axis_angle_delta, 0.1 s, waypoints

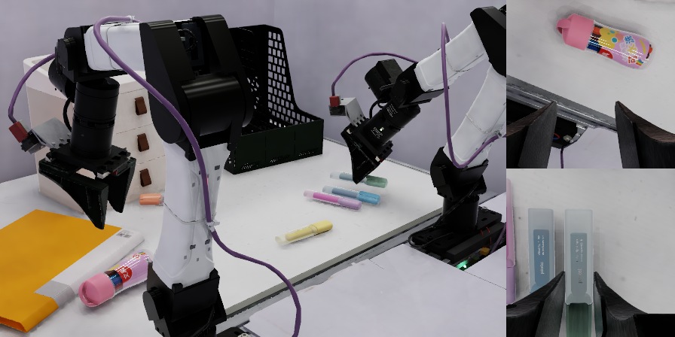R 252 -315 43, 61 21 -76, 35 -94 3, 24. L 229 289 152, 20 11 -97, 50 -87 0, 53. Camera -589 723 580, 69 -62 -37, -66 -75 0

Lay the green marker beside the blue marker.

right position: -0.2 -0.7 -1.4; rotation: -0.26 0.22 -0.94 3.0; gripper: 0.0
left position: -0.1 0.0 0.1; rotation: -0.94 0.14 0.31 0.5; gripper: 5.2
